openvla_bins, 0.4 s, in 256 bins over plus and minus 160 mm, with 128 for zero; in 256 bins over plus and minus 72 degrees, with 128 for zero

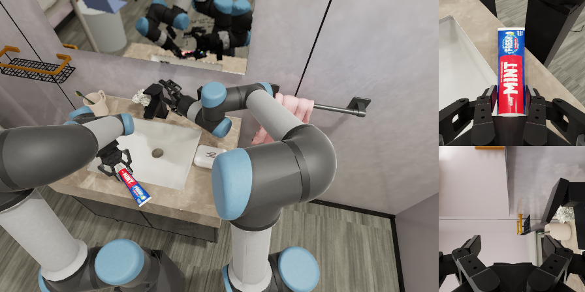R -215 -208 935, -79 -51 33, -1 55 83, 85. L -390 116 1015, 42 83 37, -75 55 -37, 39. Camera 945, 1 -55 -83

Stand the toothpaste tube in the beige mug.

128 128 128 128 128 128 255 128 106 95 128 128 128 0
